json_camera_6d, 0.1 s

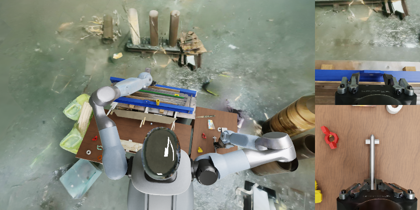R 475 349 1347, 2 47 88, 100 6 -5, 11. L -49 -181 1401, 13 -2 99, 98 18 -12, 52. Camera 1794, -2 -47 -88
{"right": {"position": [0.475, 0.349, 1.347], "rotation": [0.081, -0.882, 0.465, 0.997, 0.063, -0.053], "gripper": 0.011}, "left": {"position": [-0.049, -0.181, 1.401], "rotation": [0.178, -0.983, -0.048, 0.976, 0.183, -0.121], "gripper": 0.052}}

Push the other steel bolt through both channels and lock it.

{"right": {"position": [0.475, 0.349, 1.346], "rotation": [0.081, -0.882, 0.464, 0.997, 0.063, -0.053], "gripper": 0.000}, "left": {"position": [-0.050, -0.181, 1.402], "rotation": [0.175, -0.983, -0.050, 0.975, 0.180, -0.127], "gripper": 0.064}}
